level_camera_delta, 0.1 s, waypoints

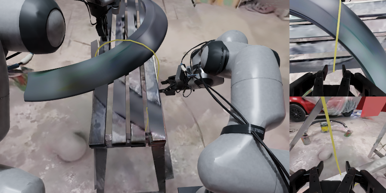R 126 922 815, -83 51 23, 27 1 96, 64. L -166 583 820, 8 100 -3, -1 -3 -100, 44. Camera 1605, 2 78 63, 100 -3 0

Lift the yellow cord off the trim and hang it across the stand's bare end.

R491514508500502497493 L502517501503499499501
